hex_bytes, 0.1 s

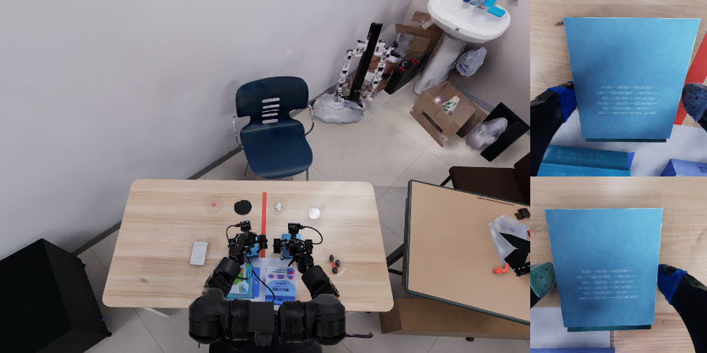R 116 1348 431, 0 94 34, 100 1 -2, 92. L -74 1349 429, -2 98 20, 99 -1 14, 92. Camera 1370, 0 86 50, 100 0 0

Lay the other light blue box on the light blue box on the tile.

8007F87FD800800800000800800800800800800000
